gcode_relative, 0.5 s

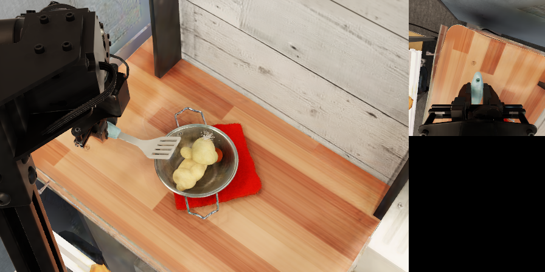R 208 192 59, 0 1 -100, 96 29 0, 17. Camera -7 -111 618, 42 31 -86, 59 -80 0

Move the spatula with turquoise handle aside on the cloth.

G91 G1 X5.5 Y-75.3 Z10.3 A0.0 B0.0 C0.0 S10.1
